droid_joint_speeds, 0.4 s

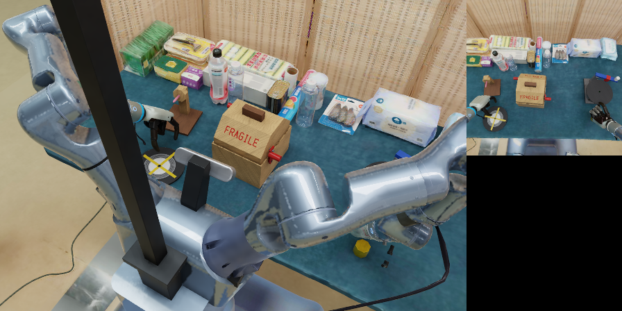R joints 48 -56 -13 -111 -48 29 156, 369 -337 127, 99 -13 1, 0 -2 -100, 6, tips -14 100 106, -34 108 136, -40 79 99, -55 78 85, -68 79 71. L joints -46 -64 10 -101 47 41 4, 331 297 52, -25 -43 -87, 97 -7 -24, 77, tips -3 82 136, 12 143 149, 17 79 86, 33 80 75, 51 81 70. Camera -310 -278 963, 58 31 -76, 47 -88 0

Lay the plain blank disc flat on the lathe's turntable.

[-0.05, -0.07, 0.02, 0.07, -0.05, 0.01, 0.02, 1.00, 0.000, 0.000, 0.000, 0.000, 0.000, 0.000, 0.000, 0.000, 0.000, 0.000, 0.000, 0.000, 0.000, 0.000, 0.000, 0.00, 0.00, 0.00, 0.00, 0.00, 0.00, 0.00, 0.20, 0.000, 0.000, 0.000, 0.000, 0.000, 0.000, 0.000, 0.000, 0.000, 0.000, 0.000, 0.000, 0.000, 0.000, 0.000]
